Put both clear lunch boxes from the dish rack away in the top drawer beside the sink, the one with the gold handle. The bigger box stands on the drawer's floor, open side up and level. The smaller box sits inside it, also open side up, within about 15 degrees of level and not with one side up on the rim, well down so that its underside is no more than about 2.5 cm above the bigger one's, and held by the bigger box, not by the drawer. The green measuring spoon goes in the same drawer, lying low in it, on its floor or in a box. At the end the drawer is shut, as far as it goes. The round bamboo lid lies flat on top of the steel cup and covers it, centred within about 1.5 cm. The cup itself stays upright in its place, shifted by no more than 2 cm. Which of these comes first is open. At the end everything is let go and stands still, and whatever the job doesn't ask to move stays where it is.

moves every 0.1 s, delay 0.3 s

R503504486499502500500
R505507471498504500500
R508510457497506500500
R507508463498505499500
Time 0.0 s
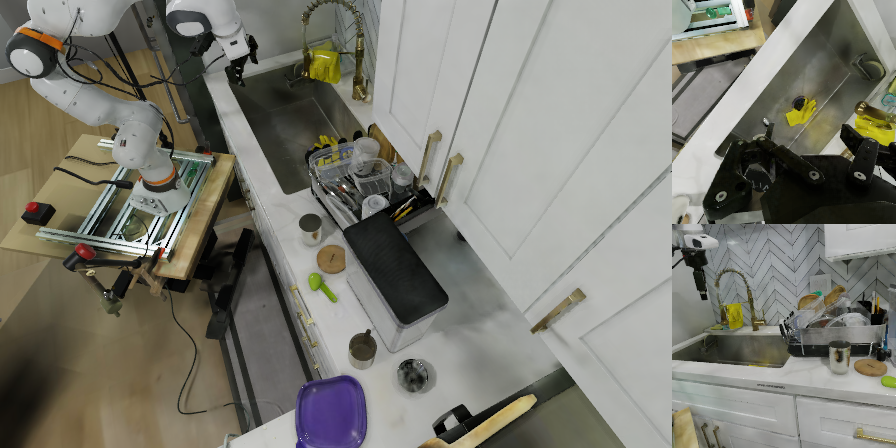C556 R429705531509595528539470587084e305654493

R507508461498505499500
R507509459497505498500
R508510452496506498500
R506508462497504498500
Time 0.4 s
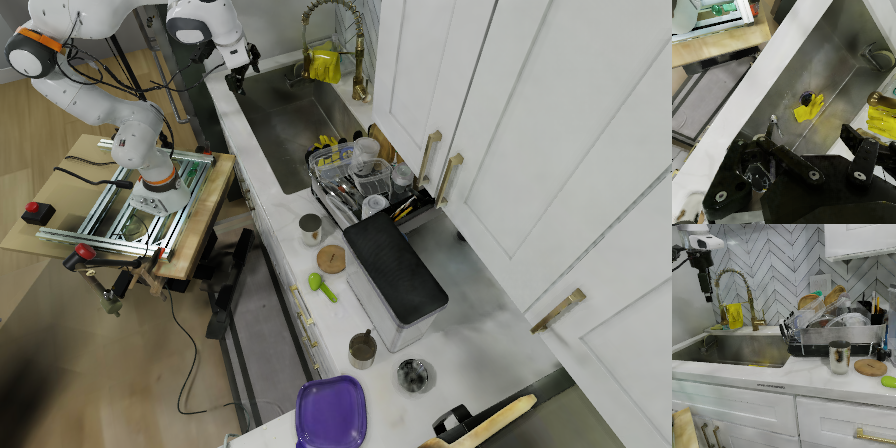C556 R431708521509596527545472585084e305653494

R506508461497505499500
R506508459496505499500
R508510453496506499500
R506508463497504499500
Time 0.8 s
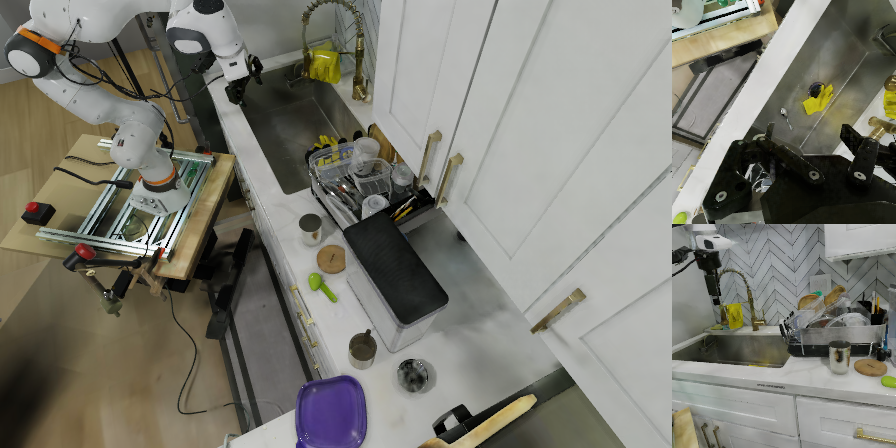C556 R433710510511596524550474582084e306653495

R507509461497504499500
R508510458496504499500
R509511452496505499500
R507508462497504499500
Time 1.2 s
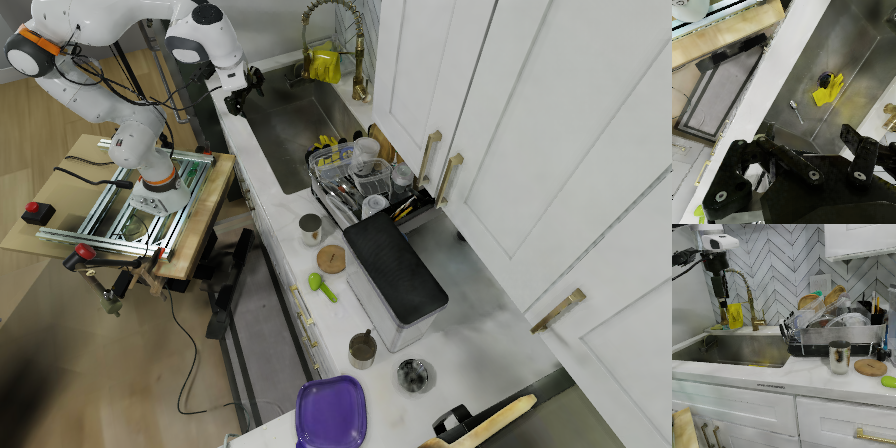C556 R435713499513597521555476580084e307653496

R507509461497504499500
R508509459496505499500
R508511453496505499500
R506508462497504499500
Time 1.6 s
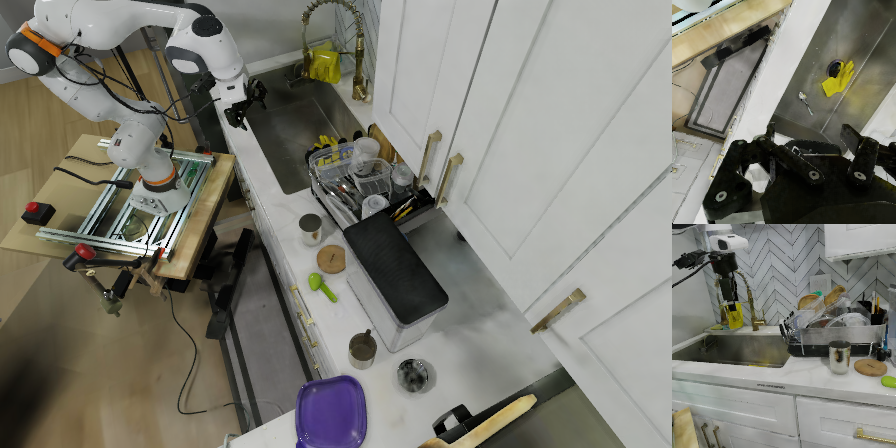C556 R437716488514597518560477577084e309652496

R507509460497504500500
R508509458496504500500
R509510452496505500500
R507507462497504500500
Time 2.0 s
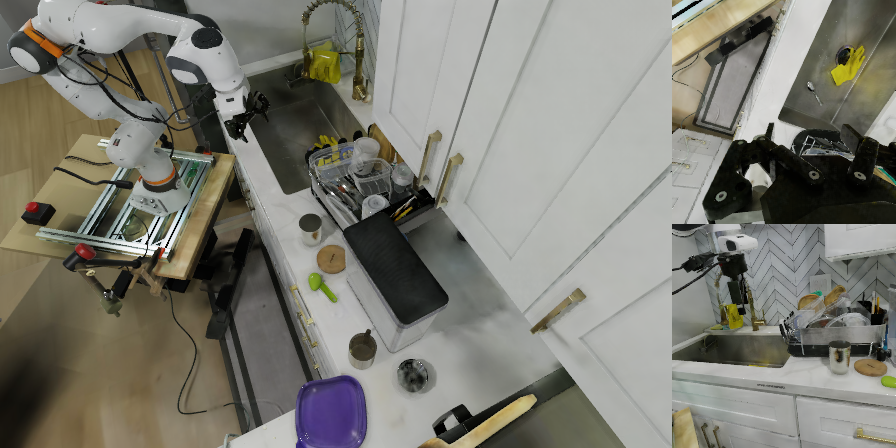C556 R439718477516598515564479574084e312651496

R508507460497504500500
R509507457496504500500
R510507451496505499500
R508504461497504500500
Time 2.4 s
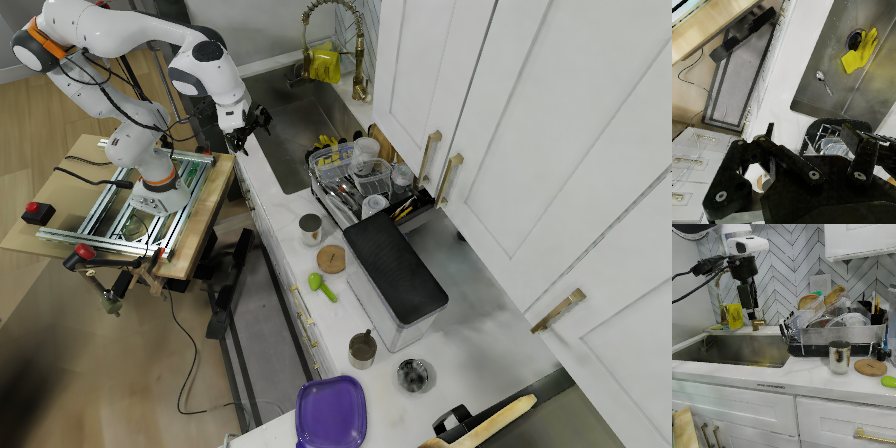C556 R441722467516598512568480571084e316649496

R509505460497504500500
R510505457496504500500
R511506451496505500500
R509504460497504500500
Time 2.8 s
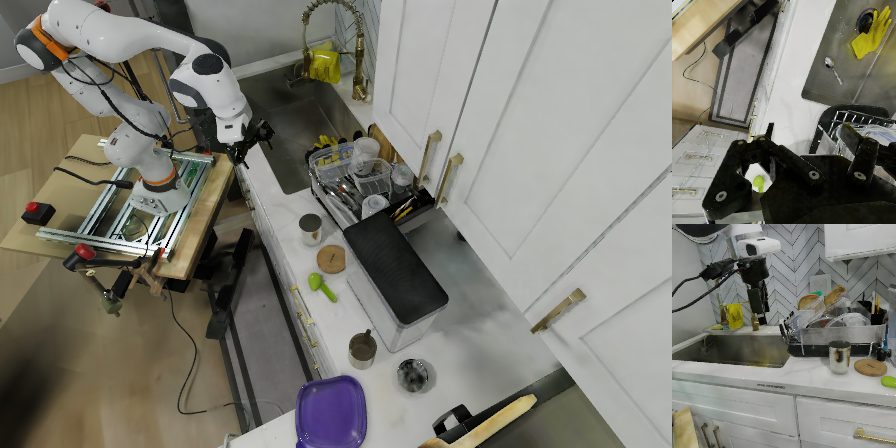C556 R443725455517598508573482566084e320648495

R509505458497504501500
R510506456496504501500
R511507450496505500500
R509505459497504500500
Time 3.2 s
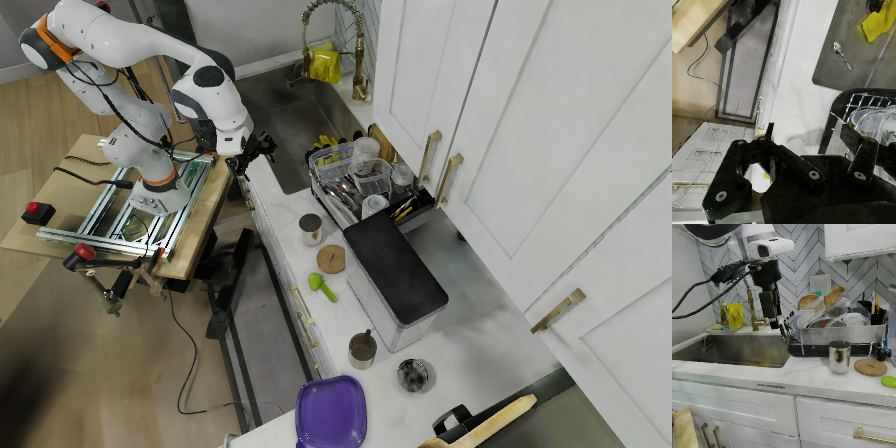C556 R445727444518598505576483562084e326646493

R509506458497504500500
R509507455497504500500
R509508450496505500500
R507506460497503501500
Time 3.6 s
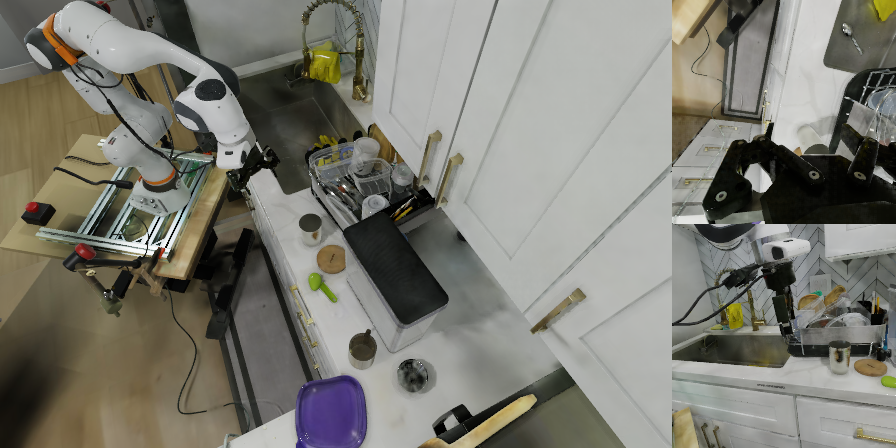C556 R447730434518598502580484559084e331645491

R507508459497503500500
R507509456497504500500
R506511451496504499500
R504515448496504498490
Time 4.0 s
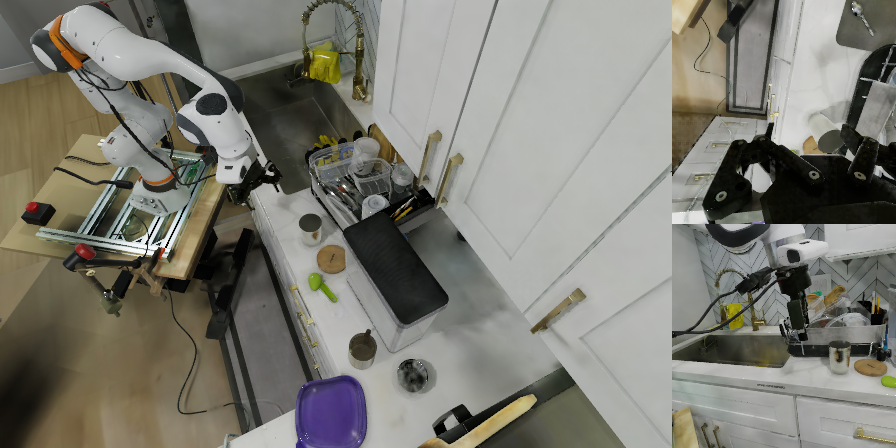C556 R449733422519598499583485554084e338645487

R503517447497504498490
R502518450497504498492
R502519451498504497491
R502521453498504495491
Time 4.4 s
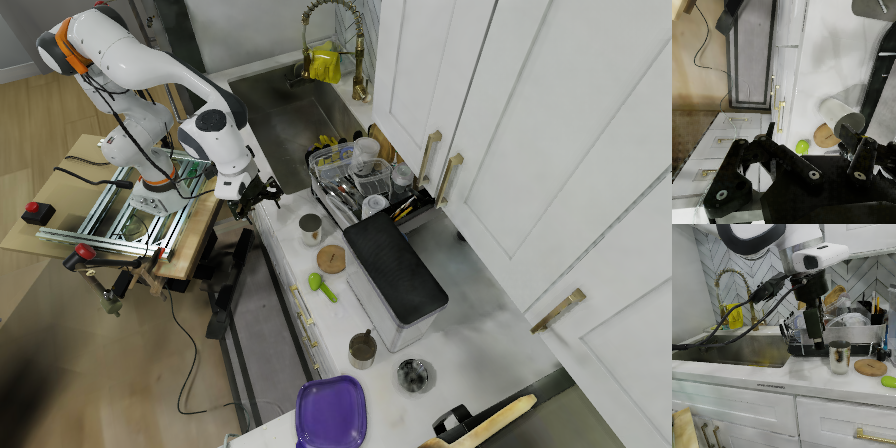C556 R450738409521598495586485549074e343645484

R501520456499503495493
R499523456499502494489
R498524457499502493489
R497523460499502493492
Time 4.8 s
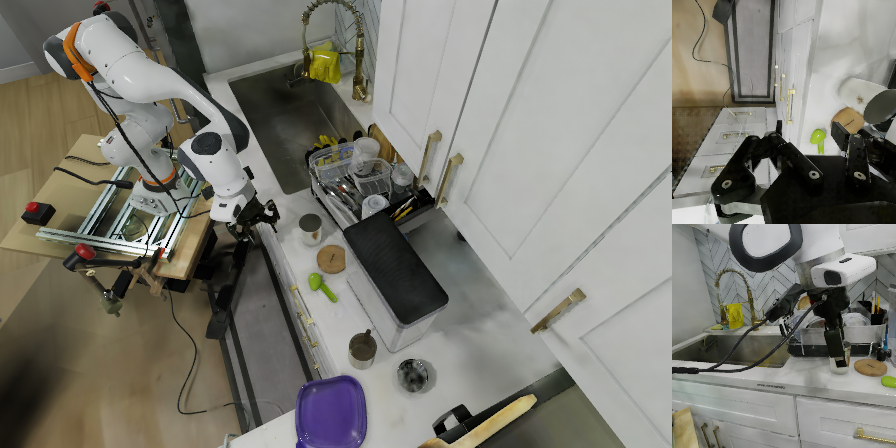C556 R449745396524597491588483545065e350645479

R495525461499502493487
R494525463499501493488
R493524466499501493487
R495517474499500495500
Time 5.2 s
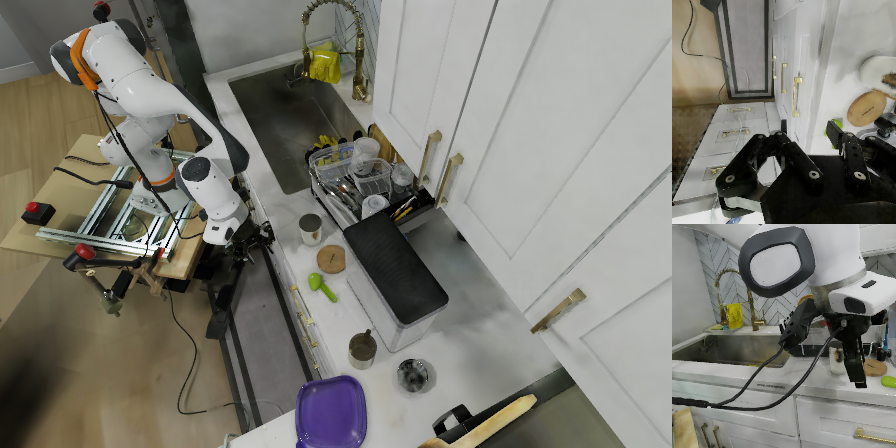C556 R447752385530595490588477542054e355647474

R496514478499500495486
R497511481499499495486
R497509482499499495489
R497508482499499496500
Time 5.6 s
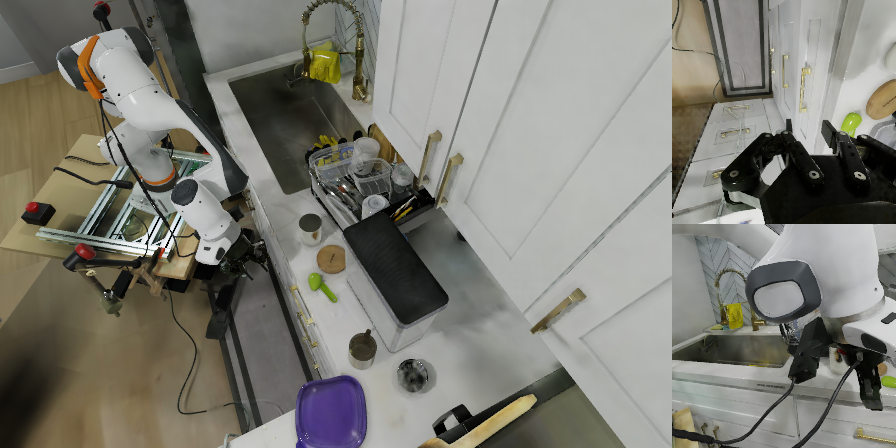C556 R445759379534593490587472541040e359648471

R497507484499500497500
R499505485499500497500
R499505486499499497500
R499504486499499497500
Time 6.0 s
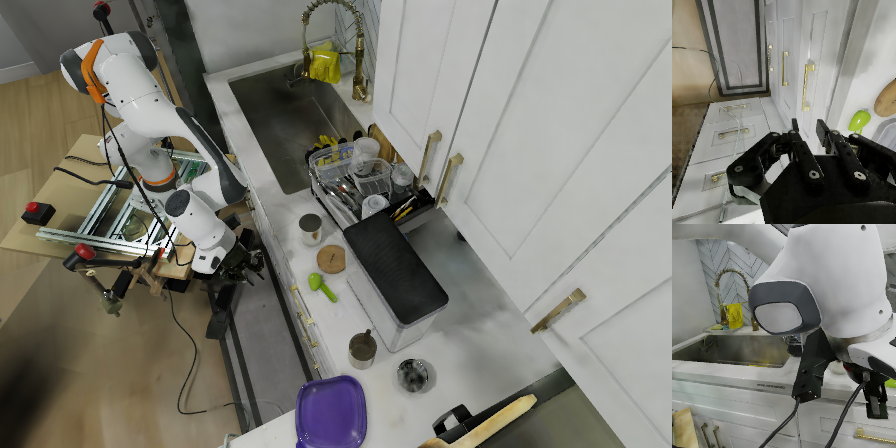C556 R443763375538592491586468540027e362649468

R499504486498499497500
R499503487498500498500
R501501490
R502499492
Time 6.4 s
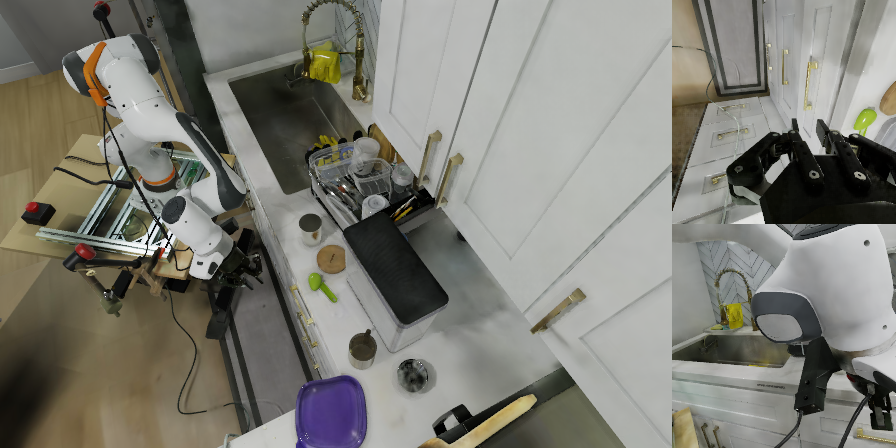C556 R443765374540591491585467540027e363650467

R502497493
R502497493
R502497493
R502498494
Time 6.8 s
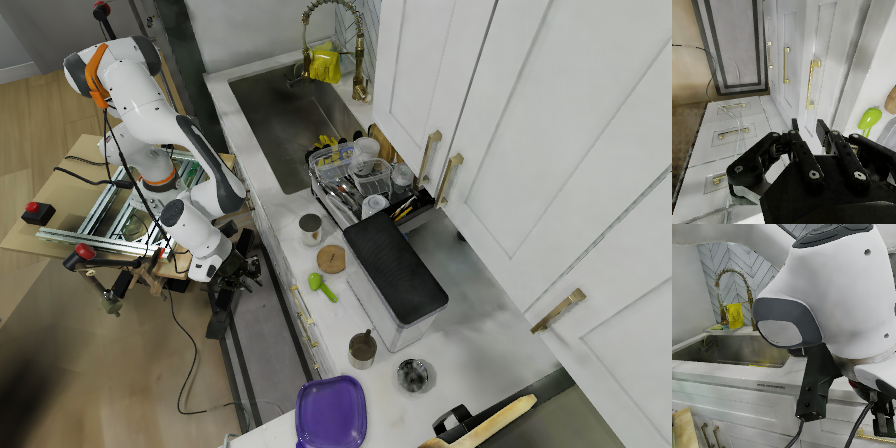C556 R442766372540591490585467540027e364650466

R501499496
R500500498
hold
hold
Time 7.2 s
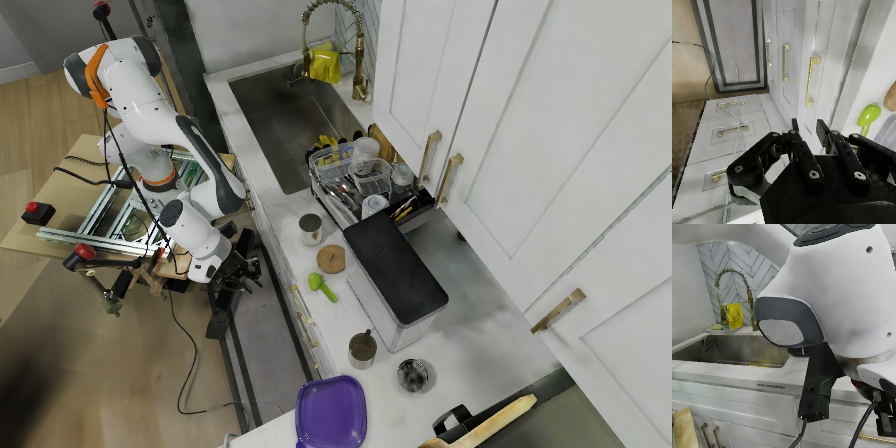C556 R443766371541590489585466541027e364651466

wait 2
R506513504499501495500
R512527507498503491500
R511533509497503490500
R510542511497504491500
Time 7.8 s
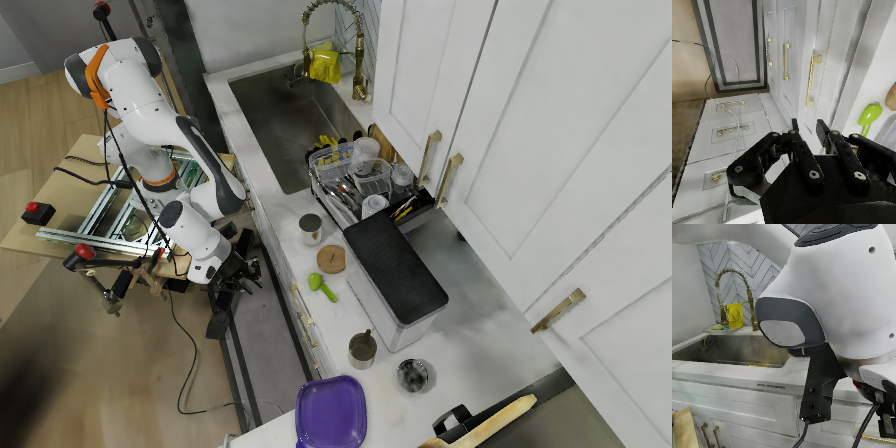C556 R443766371543590489584465540027e365651465

R511543512496504490500
R510537510496504491500
R511537509496504490500
R513537507496504489500
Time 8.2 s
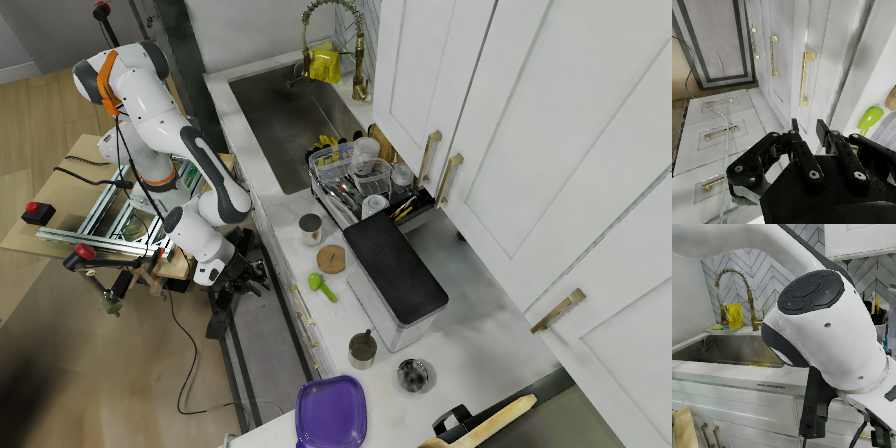C556 R448775373552584485581456538027e369653463

R513532504496504490500
R516534503495504490500
R519536503495504488500
R518530502496503490500
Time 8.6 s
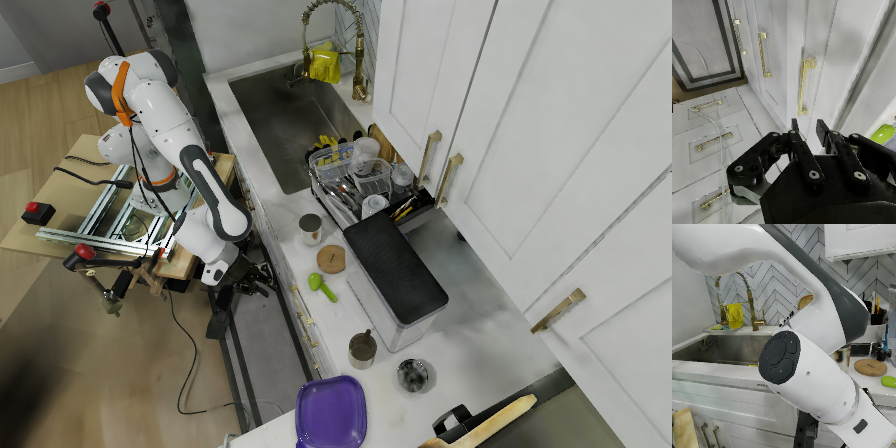C556 R451787377561577480578448535027e375657459

R518528499497502492500
R520525496497501494500
R522520493497500496500
R522518492
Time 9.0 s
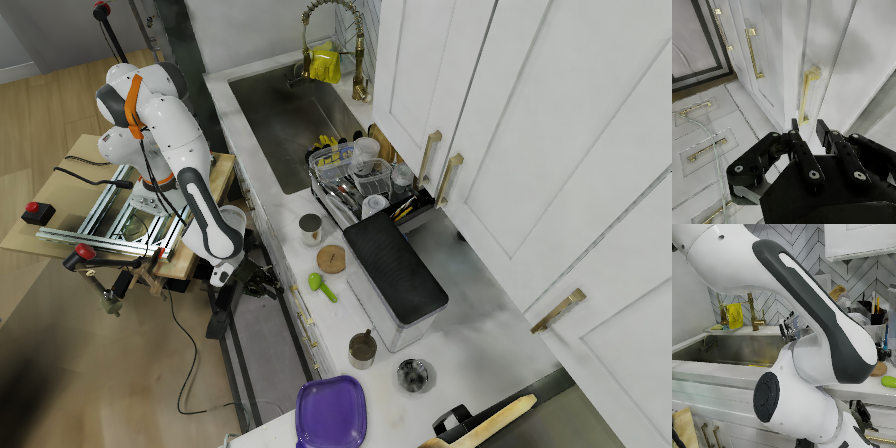C556 R456799380568568474573440533027e381663454

R522516493
R522514493
R517509495
R513508495
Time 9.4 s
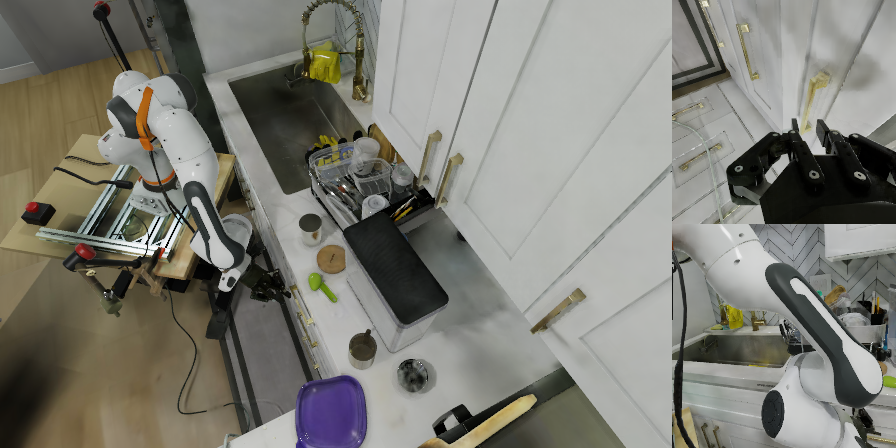C556 R461804379570566472571438534027e386668451

R511507495
R510506495
R509506495
R508506496
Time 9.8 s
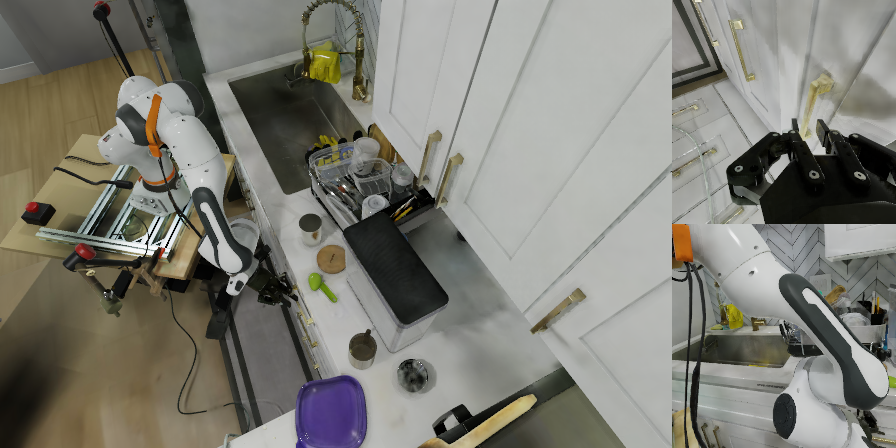C556 R466808378571565473570438534027e389672449

R508506496
R508506497
R508505497
R506503498
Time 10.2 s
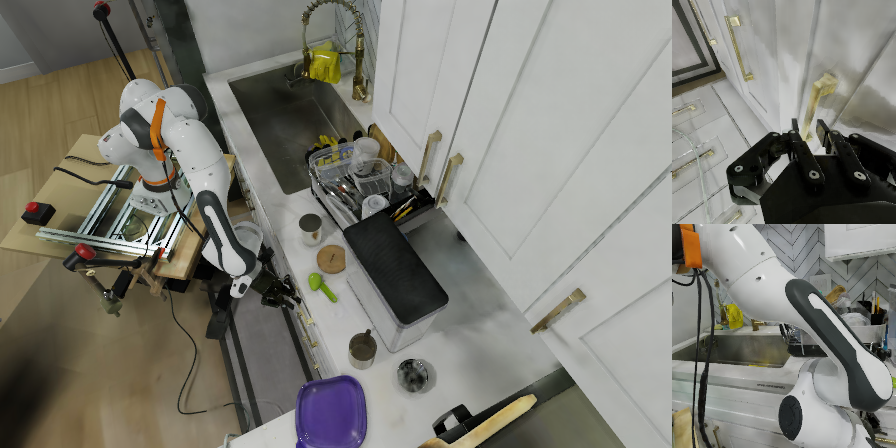C556 R469810377571565473570438534027e391674448

R503501498
R501500498
hold
hold
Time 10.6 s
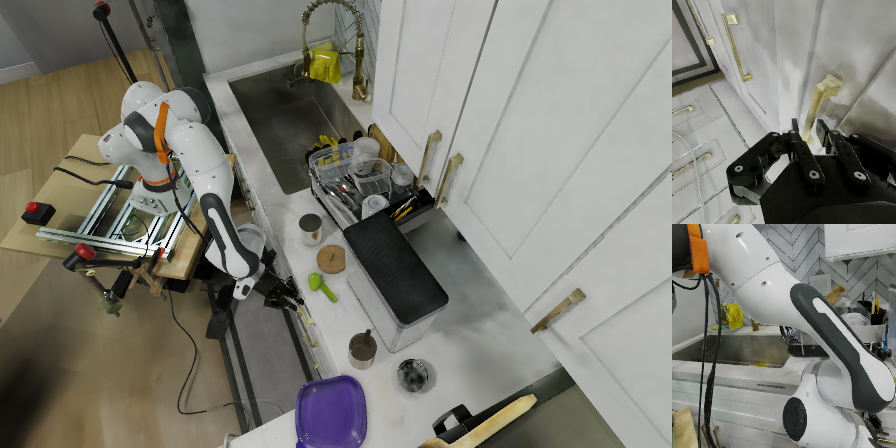C556 R470811376571565473570438534027e392676447

hold
R500499500500501501473
R500499501501501501473
R500500501501501500476
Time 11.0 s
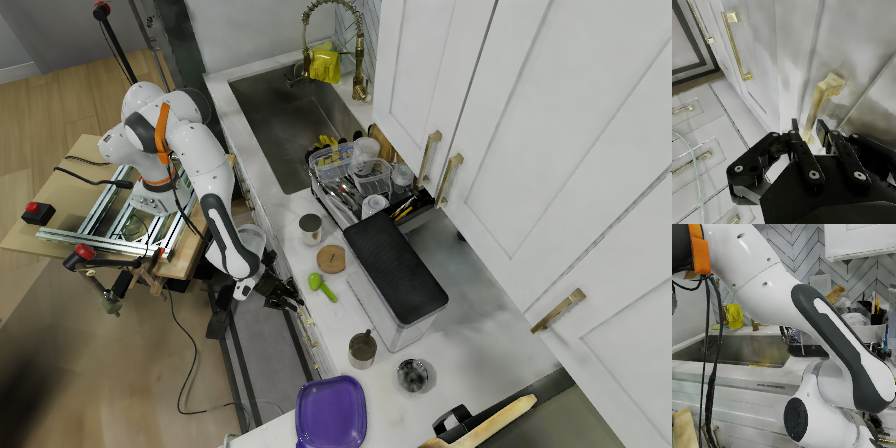C556 R470811376571565472570438535027e393676448

R500500500501501500485
R499500500501501500489
R499500500501501500489
R499500500501501500489
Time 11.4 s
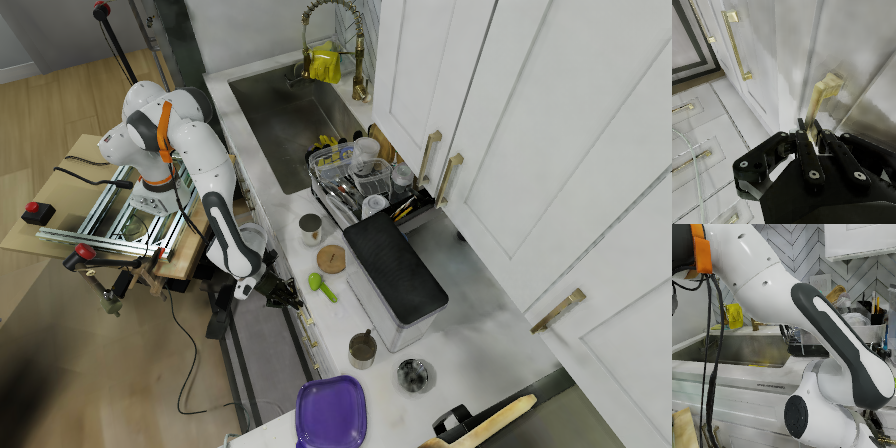C556 R471811376570565472571439535011e393676448

hold
hold
hold
hold
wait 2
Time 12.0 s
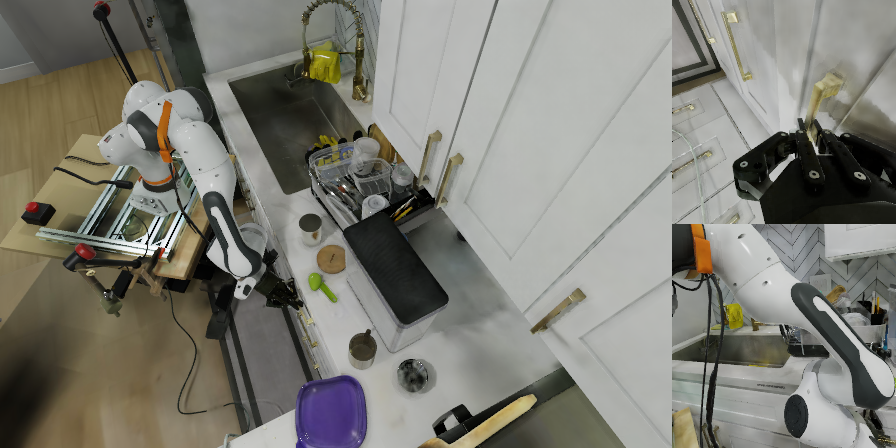C556 R471811376570565472571438534011e394676449

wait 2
R494500497
R489500495
R476500489
R463500483
R451500477
R442500473
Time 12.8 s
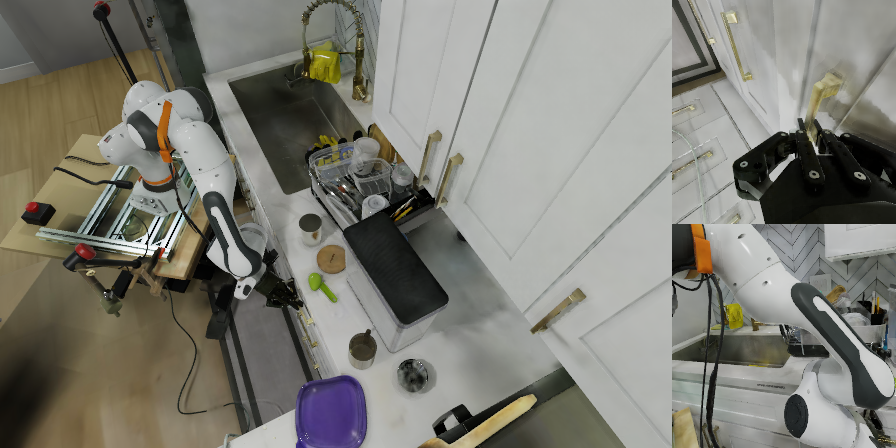C556 R471811376570565472571438534011e393676448

R438500471
R438500471
R440500473
R444500474
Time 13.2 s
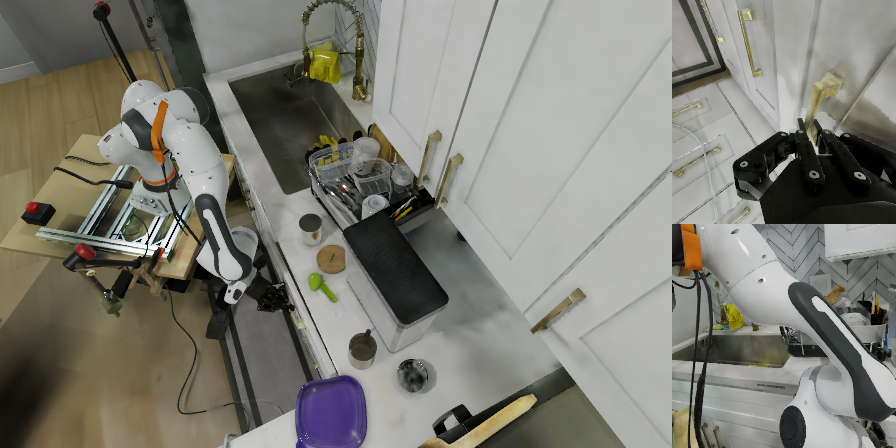C556 R460811371570566472571438534011e390675447

R447500476
R449500477
R450500477
R450499478
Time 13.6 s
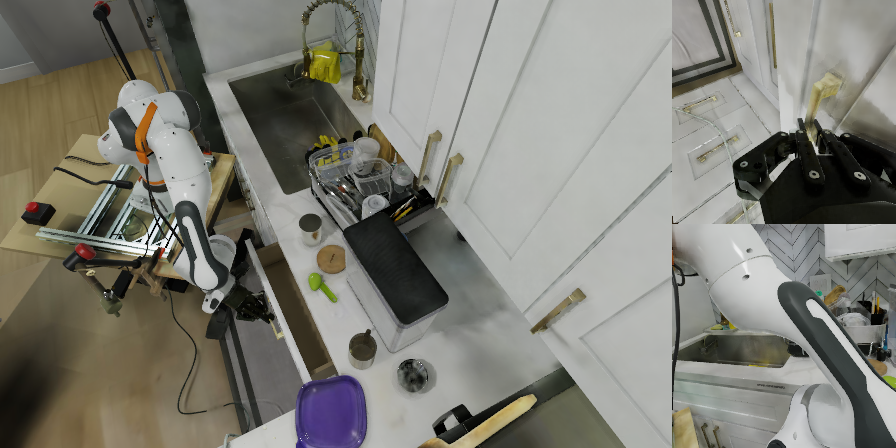C556 R446811364569566472572439533011e386673444

R452499479
R457499481
R463499484
R475499490
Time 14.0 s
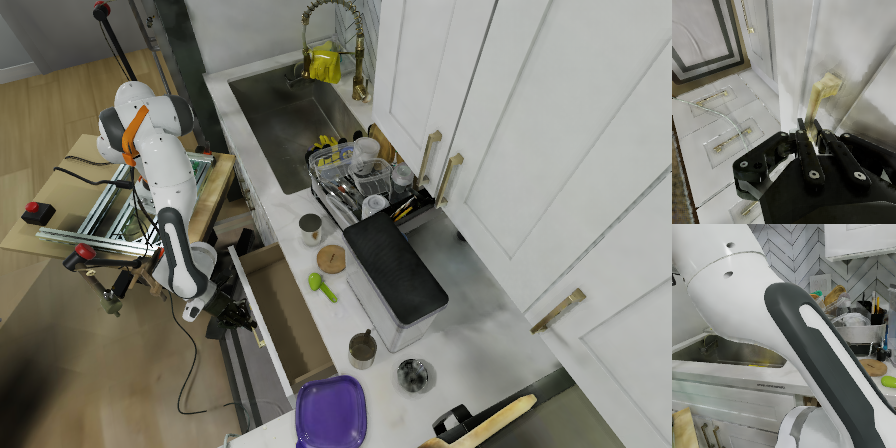C556 R432811357569566471572439533011e381673440

R481499493
R486499495
R487499496500498498490
R487499496500498498490
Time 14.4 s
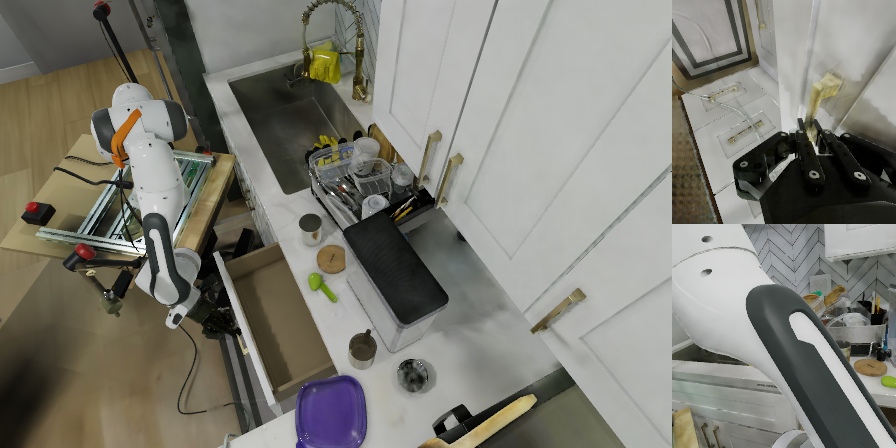C556 R422811352569567471573440533011e379673438

R487499496500498498490
R486499496500498498490
R486499495500498498490
R486499495500498498490
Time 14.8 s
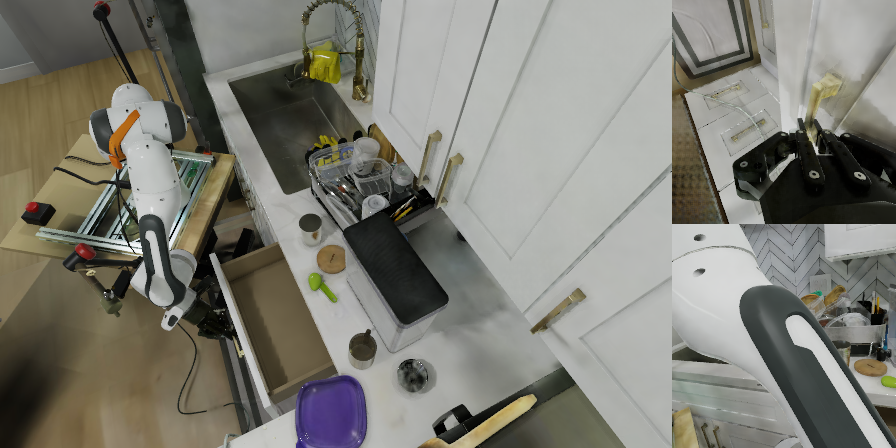C556 R420811351569567471573440533011e378673437

R488499497500498498490
R491499498500498498490
R494499499500498498490
R495499500500498498490
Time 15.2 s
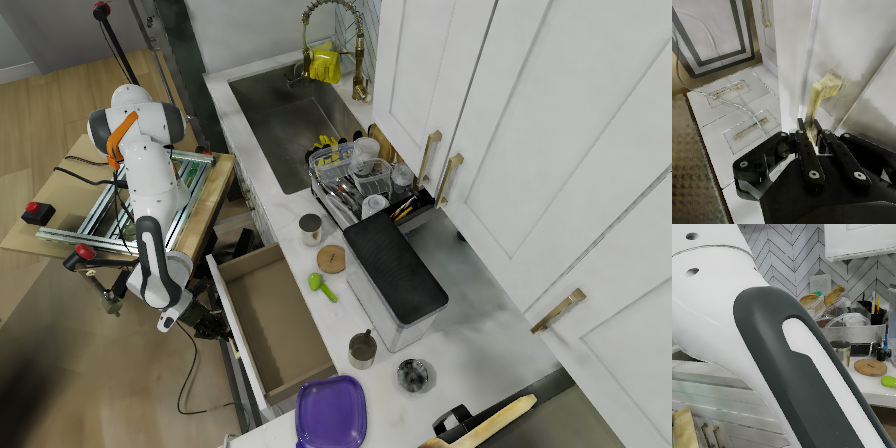C556 R417811350569567471573440533011e377673437

R496499500500498498490
R496499500500498498490
R496499500500498498490
R497499501
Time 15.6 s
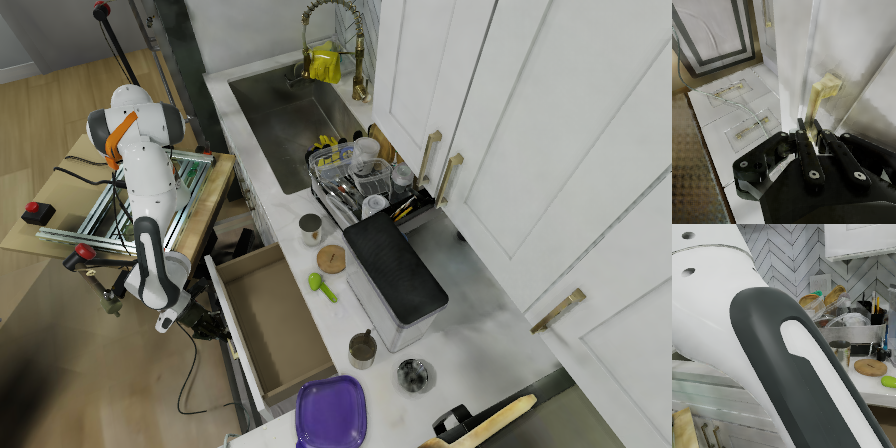C556 R417811350569567471573440533011e377673436

R498499501
R500499502
R501499503
R501499503
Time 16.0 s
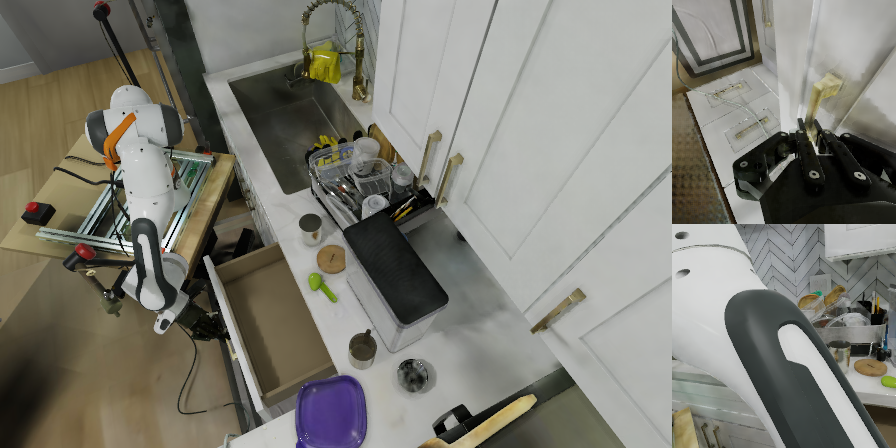C556 R416811349569566471572439533011e376673436

R501499503
R501499503500499499516
R501499503500499499516
R501499503500499499516
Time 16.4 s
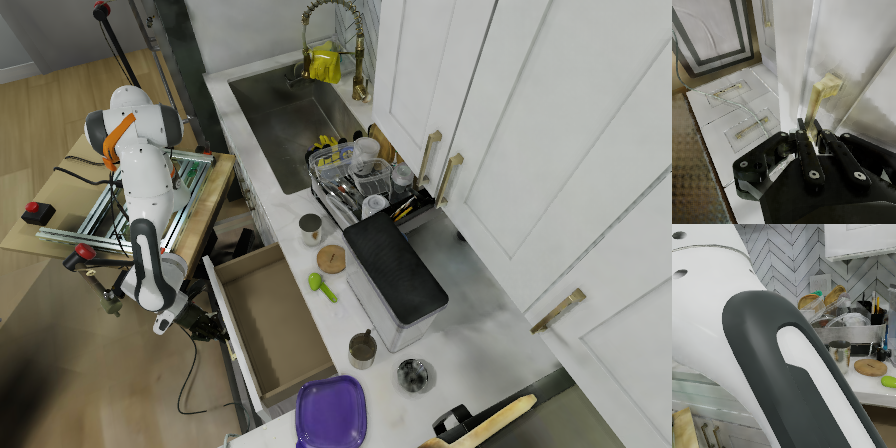C556 R415811349570566471572439533011e376673435

R503499503500499499508
R500494501498498504500
R495489499496499509500
R488485495492499516500
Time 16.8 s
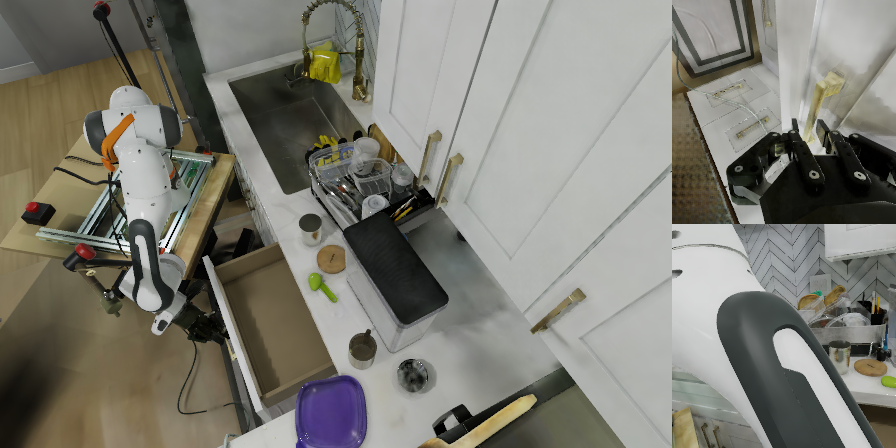C556 R414811349570565471571438533027e375673435

R485482492489500522500
R483480492487499525500
R479480492487499527500
R483474495488495526500
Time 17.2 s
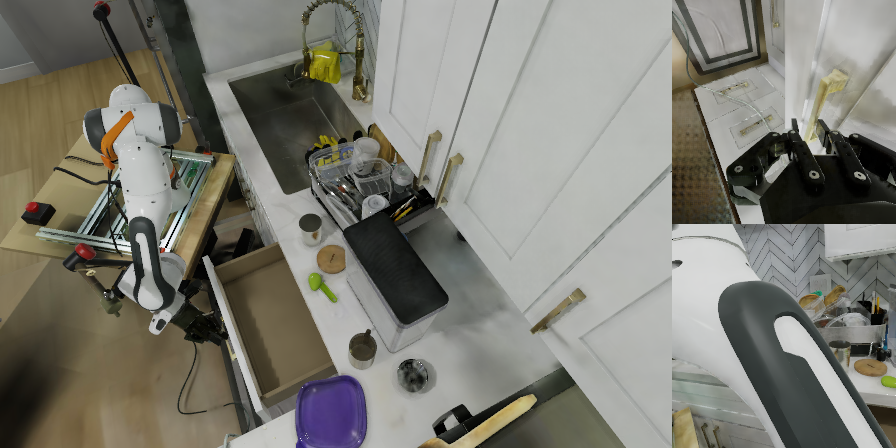C556 R412810347564571469577447537027e376672437

R487469498490491526500
R495459501493486524500
R501452503497484522500
R506447506499483520500
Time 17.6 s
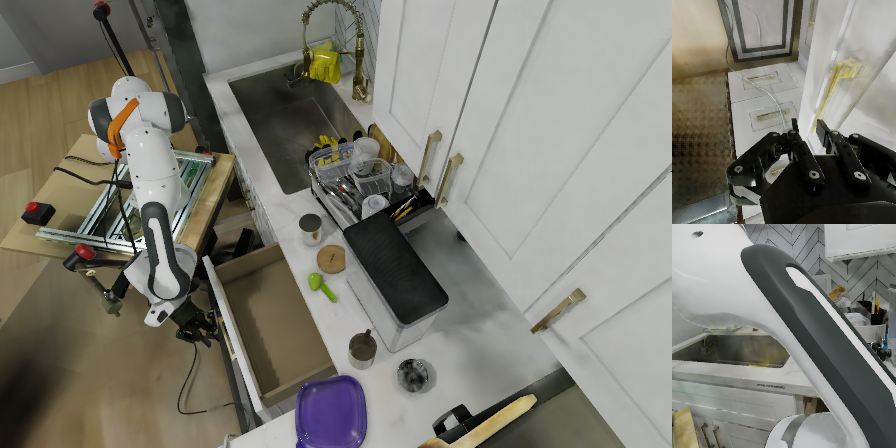C556 R406805345547580463585470543027e378668443

R509445509499483518500
R517447515499482517500
R525450520500481515500
R535459525501482511510
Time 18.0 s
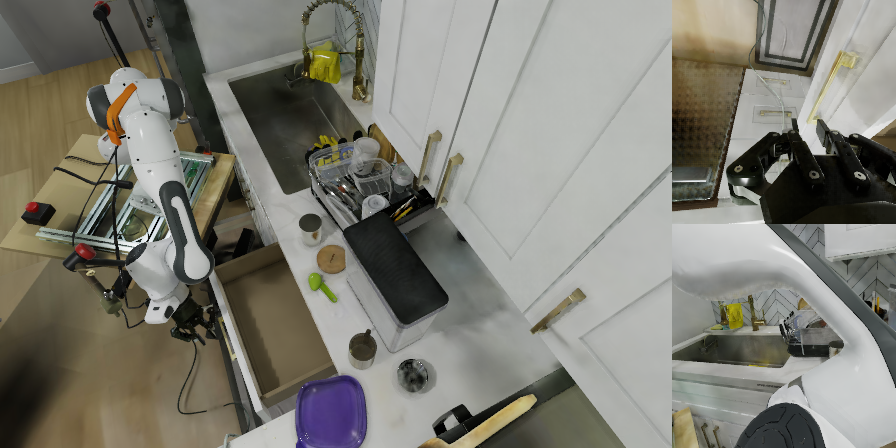C556 R406792343532590469579494561027e376662450

R540467526502483507510
R538475523502486504508
R539478522502487503507
R542478519502486503507
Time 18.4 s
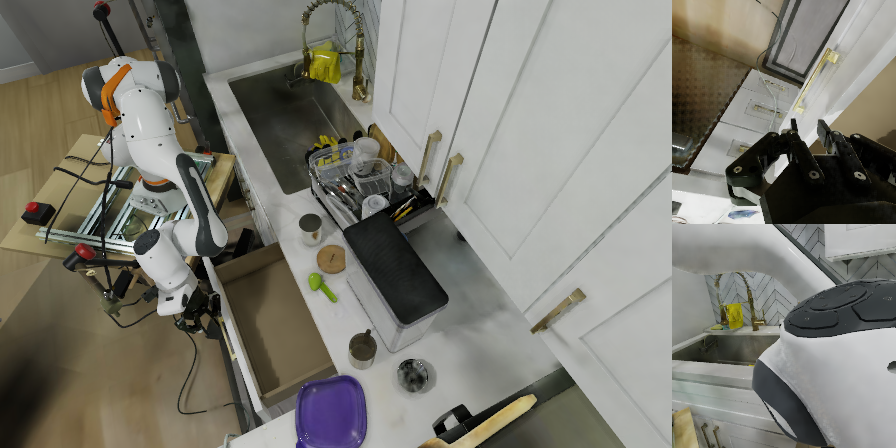C556 R413781347524594474567504575034e374657458

R542478517502487503505
R545476516501487503506
R547476516501486503506
R545477515501487502505
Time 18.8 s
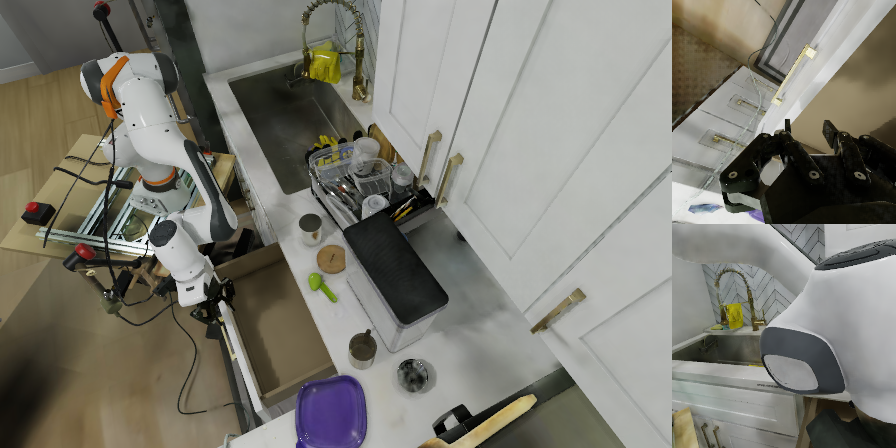C556 R424776355522596481553505585045e373655462

R546477516502487502506
R548477516502486502506
R545479515502487502506
R549481515501487503500
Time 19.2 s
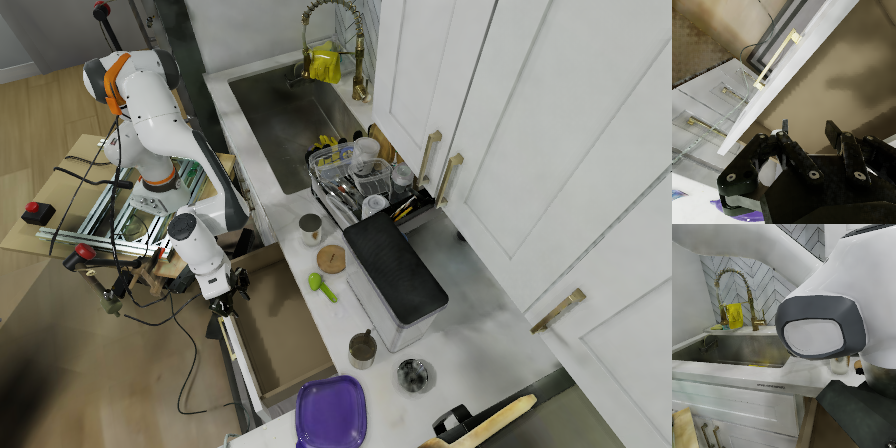C556 R434772359520597485541505591051e374655463

R551483516501486503500
R547487513501487503500
R549489512501487503507
R551491512500486503507
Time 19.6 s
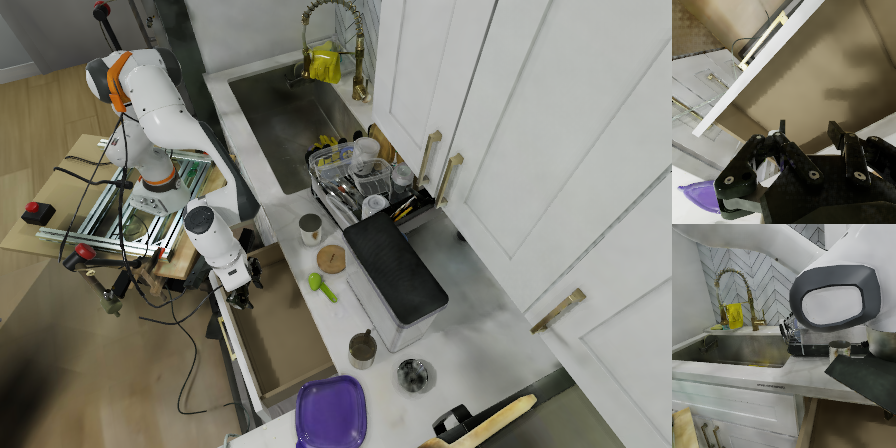C556 R445766366519598491528503596057e376656464

R545492509500488503505
R549493511500487503500
R552494512500486503500
R545495509500488502500
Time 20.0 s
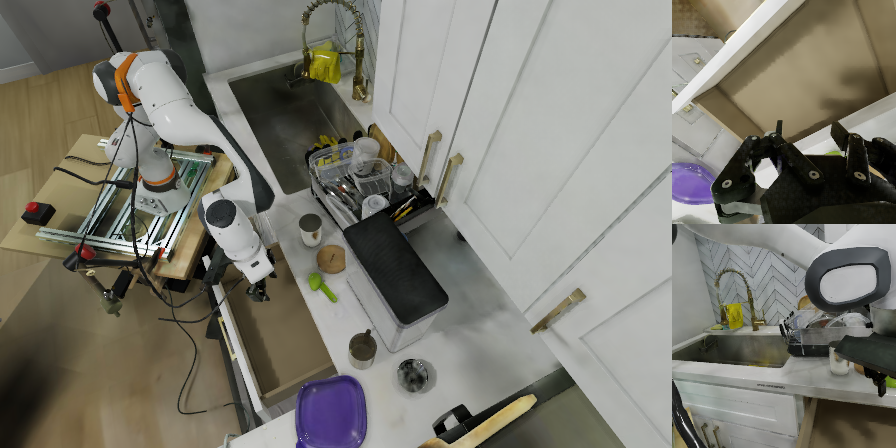C556 R456763370516599495517502598064e379658464

R546496509500488502500
R543497509500489502500
R542497509500489502500
R535497506500491501500
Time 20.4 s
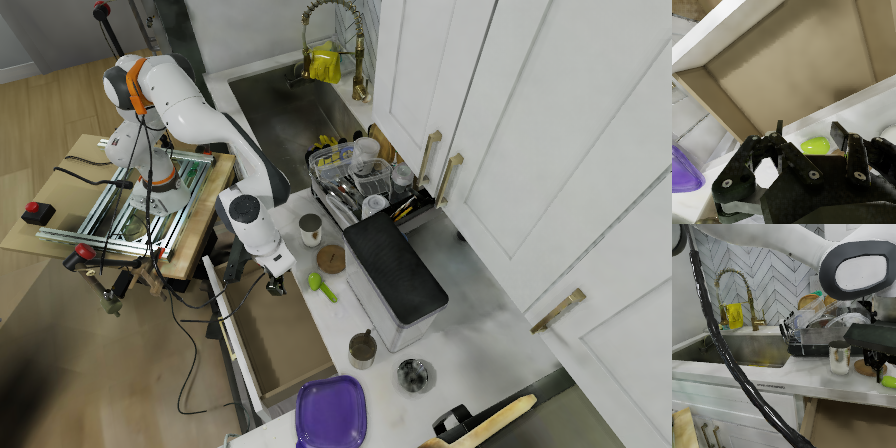C556 R466762374514599498508501600063e384661464

R532498505500492501500
R529498505500493500500
R529498505500493500500
R527498505500493500500
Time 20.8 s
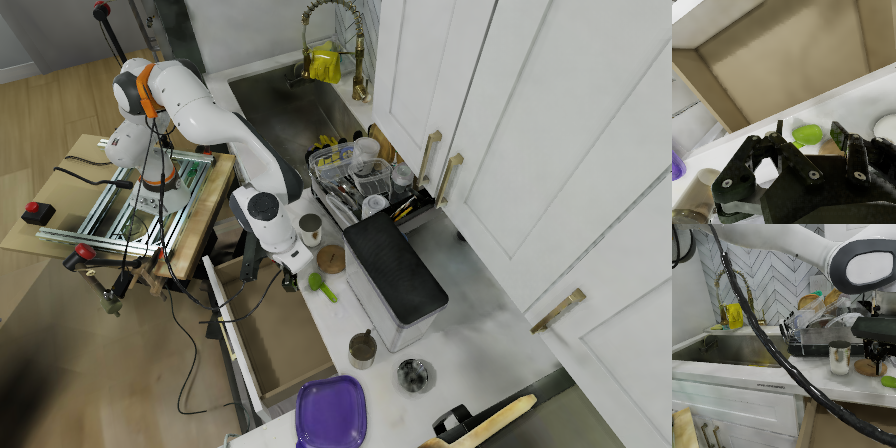C556 R473761377511599500501500600063e388664463

R526498505500494500500
R525499505500494500500
R524499505500494499500
R524499505500494499500
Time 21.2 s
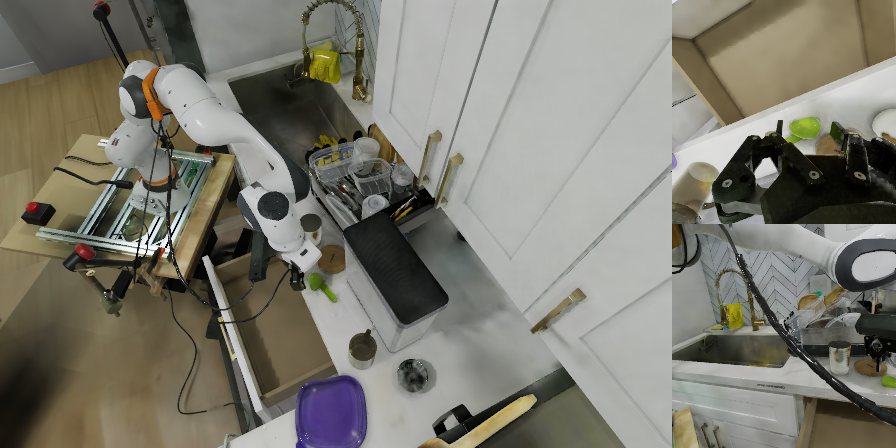C556 R476761378510599501498499600063e390665463

R521498504500495499500
R519498503500496499500
R516498502500496499500
R515498502500496499500
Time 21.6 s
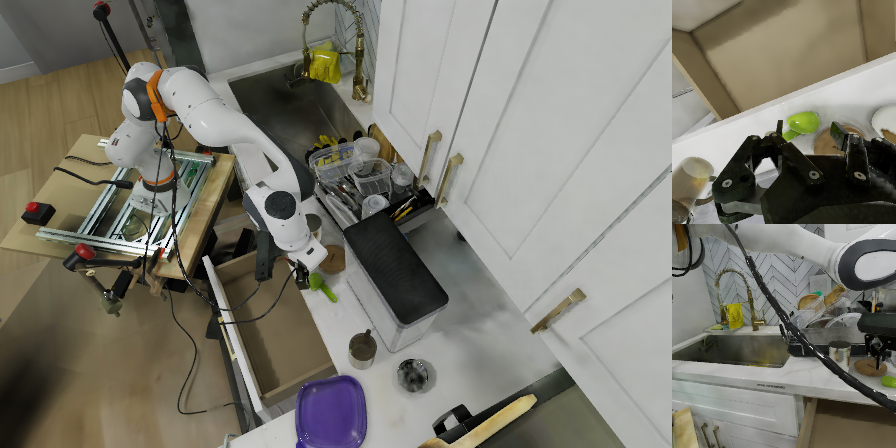C556 R479762379509600501496499600063e392667462

R514498503500496499500
R514498503500496498500
R513499503500497499500
R509500502
